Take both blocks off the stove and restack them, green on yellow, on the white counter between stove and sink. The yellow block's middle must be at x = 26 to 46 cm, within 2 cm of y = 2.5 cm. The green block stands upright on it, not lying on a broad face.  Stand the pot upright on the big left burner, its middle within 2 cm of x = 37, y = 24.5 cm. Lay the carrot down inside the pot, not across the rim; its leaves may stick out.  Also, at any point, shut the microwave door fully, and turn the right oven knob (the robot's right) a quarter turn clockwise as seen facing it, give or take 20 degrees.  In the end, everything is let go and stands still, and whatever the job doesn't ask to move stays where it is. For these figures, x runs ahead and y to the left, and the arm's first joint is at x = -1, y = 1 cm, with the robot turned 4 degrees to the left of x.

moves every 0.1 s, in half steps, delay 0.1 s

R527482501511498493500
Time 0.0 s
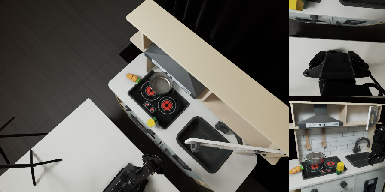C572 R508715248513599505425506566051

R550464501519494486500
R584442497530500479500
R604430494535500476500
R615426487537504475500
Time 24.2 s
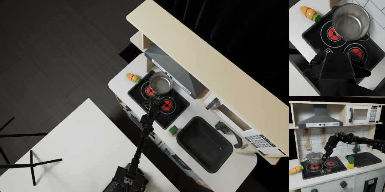C572 R509726320502587549401507492050

R437524582503438495500
R437526580503438495500
R434526578503438495500
R434528578503436495500
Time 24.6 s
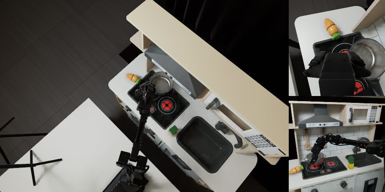C572 R498728337484584551414514450050

R441526570501442496500
R449528562499452498500
R461524546499466498500
R471522531499476498500
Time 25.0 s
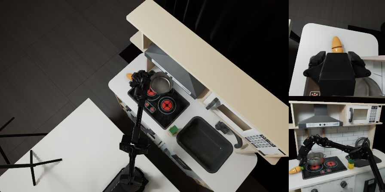C572 R488731350469584545439519423050

R489514513499488498500
R503508503498500501500
R504500501
hold
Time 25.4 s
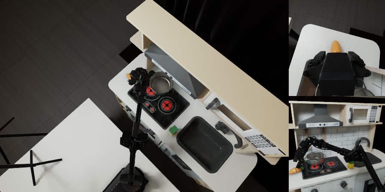C572 R486733353467584543445520419050

hold
hold
hold
hold
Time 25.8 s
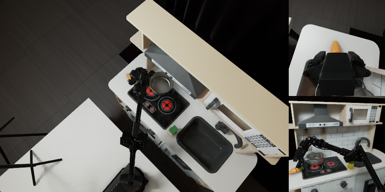C572 R486733353467584543445520419050

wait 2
R502510501
R503522503
R507538504
R512546507
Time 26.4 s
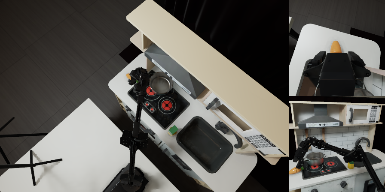C572 R486734353467584543446520418050

R510544506
R507540504
R507528502
R507518504
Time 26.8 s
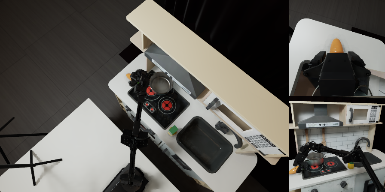C572 R486742354466584542447519418050

R502508501
R498502501
hold
hold
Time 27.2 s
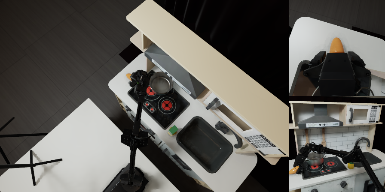C572 R486743355466584542447519418050

hold
hold
hold
hold
hold
